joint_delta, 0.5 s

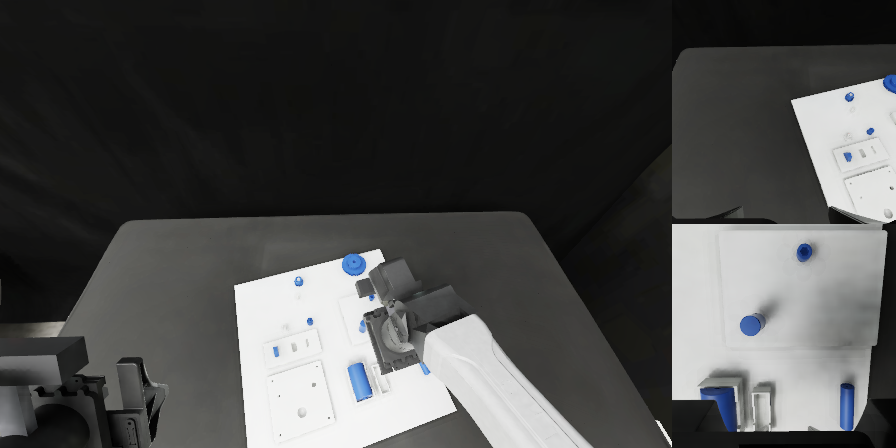R joints 17 122 102 -61 1 3, 392 -132 64, 18 3 -98, 23 -97 1, 35. L joints -1 72 72 -40 0 1, 341 243 228, 76 -2 -65, -3 -100 0, 74. Camera 269 -7 642, 63 -4 -77, -6 -100 1

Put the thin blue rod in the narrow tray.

R434480484519483416492 L500500500500500500499
